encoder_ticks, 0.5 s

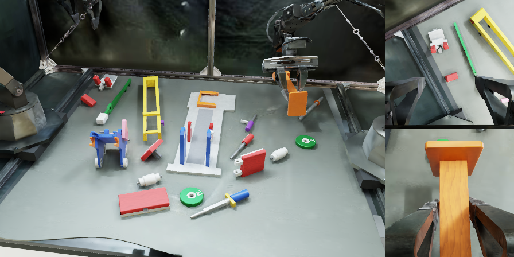R joints -54 26 10 18 100 -155, 188 -249 81, -75 -15 -65, -15 99 -5, 26. L joints 60 -27 25 3 76 -4, 244 345 248, 23 -11 -97, -45 -89 -1, 67. Camera -745 -87 587, 82 11 -56, 13 -99 0
1433,2340,2160,2257,3181,284,26,2734,1740,2332,2078,2908,2005,67

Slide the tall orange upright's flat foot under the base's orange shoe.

1606,2247,2144,1954,3093,625,0,2734,1740,2332,2078,2908,2005,67
